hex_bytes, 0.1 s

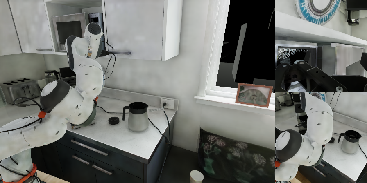R -354 94 1140, -39 37 85, -91 -1 -41, 87. Camera 649, -1 35 94, 100 2 0

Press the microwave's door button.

7F783883581A812802000
